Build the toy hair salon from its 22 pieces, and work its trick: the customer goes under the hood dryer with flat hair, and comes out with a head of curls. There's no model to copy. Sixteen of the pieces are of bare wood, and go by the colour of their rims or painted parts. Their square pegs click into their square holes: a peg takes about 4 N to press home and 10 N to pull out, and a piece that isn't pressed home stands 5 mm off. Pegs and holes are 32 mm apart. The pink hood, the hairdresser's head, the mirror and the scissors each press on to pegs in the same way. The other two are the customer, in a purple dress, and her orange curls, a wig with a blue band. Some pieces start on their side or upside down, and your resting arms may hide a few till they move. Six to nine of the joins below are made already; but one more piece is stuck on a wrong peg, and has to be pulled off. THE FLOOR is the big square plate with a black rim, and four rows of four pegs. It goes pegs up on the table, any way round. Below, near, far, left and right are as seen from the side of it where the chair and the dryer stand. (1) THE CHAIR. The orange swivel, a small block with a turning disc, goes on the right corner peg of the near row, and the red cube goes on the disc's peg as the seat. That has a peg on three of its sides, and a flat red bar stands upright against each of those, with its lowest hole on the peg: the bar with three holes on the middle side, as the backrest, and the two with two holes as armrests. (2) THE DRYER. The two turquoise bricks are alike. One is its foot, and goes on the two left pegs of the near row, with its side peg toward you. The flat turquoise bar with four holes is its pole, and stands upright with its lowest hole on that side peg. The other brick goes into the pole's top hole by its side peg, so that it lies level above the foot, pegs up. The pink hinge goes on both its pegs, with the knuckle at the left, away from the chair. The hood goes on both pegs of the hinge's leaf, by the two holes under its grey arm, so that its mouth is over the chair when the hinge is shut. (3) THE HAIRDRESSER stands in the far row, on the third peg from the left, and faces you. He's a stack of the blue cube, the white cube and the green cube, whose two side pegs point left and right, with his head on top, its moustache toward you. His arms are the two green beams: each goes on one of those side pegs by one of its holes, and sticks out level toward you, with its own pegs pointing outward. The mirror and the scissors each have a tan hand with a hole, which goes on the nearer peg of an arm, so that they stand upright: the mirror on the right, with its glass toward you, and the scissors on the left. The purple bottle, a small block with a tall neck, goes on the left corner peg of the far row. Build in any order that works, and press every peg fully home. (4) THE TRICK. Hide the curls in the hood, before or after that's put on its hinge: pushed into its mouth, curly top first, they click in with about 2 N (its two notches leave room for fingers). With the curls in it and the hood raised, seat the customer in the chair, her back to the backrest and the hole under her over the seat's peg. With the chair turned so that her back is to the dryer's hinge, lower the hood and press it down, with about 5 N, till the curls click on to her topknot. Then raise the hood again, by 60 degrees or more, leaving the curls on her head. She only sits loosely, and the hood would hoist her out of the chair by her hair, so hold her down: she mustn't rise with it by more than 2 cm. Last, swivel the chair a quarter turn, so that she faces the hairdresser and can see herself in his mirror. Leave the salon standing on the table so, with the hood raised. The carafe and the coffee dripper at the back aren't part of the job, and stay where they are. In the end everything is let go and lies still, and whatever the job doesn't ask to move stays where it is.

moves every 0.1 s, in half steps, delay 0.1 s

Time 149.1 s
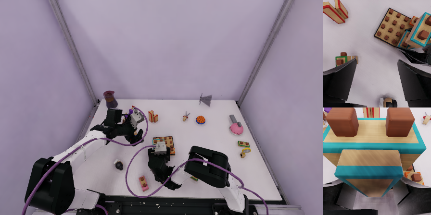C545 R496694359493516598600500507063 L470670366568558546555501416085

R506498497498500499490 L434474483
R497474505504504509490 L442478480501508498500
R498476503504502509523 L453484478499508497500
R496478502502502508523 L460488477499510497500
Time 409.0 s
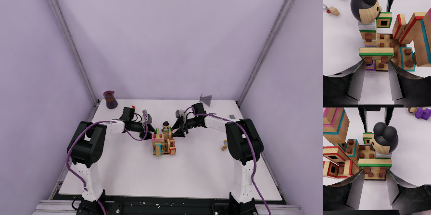C545 R515680377405532496496500600045 L492684376595531504505498400044

L506476501507504492490
L505478499506504494490
L505480499504504493490
L504480498504504493490
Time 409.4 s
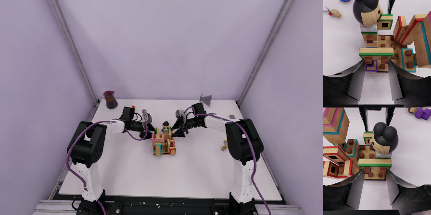C545 R515680377405532496496500600045 L492683376595530504505499400044

L504482498503504495490
L504482498503504495490
L504484498503504495490
L504484498503504495490
L504484498503504495490
L504484498503504495490
L507482495503502499490
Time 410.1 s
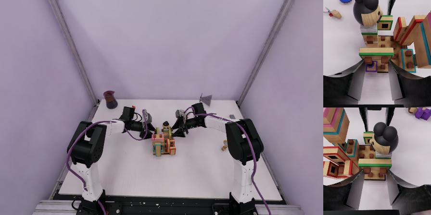C545 R515680377405532496496500600045 L493683376595530504504499400044

L512482495503500502490
L515484497
L513486501
L512486503
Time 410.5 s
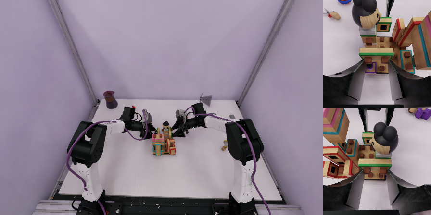C545 R515680377405532496496500600045 L494682376596529503503498400044

L509486508505496503490
L504486509505496503490
L501486510505496503490
L498488511507494504490
